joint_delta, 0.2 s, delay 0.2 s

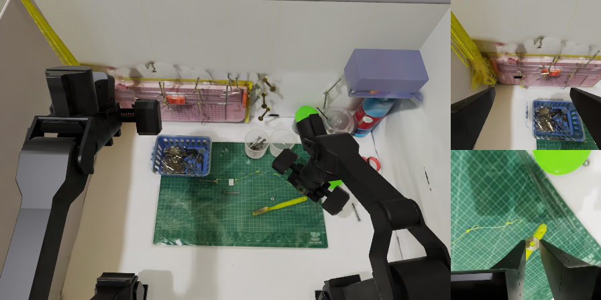R joints 10 94 58 -54 0 51, 267 -179 51, -1 0 -100, -65 -76 0, 13. L joints 0 70 73 -43 -1 -1, 352 233 291, 77 2 -64, 2 -100 0, 86. Camera 24 14 790, 43 1 -90, 3 -100 0

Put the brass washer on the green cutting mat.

R717566574491506504497
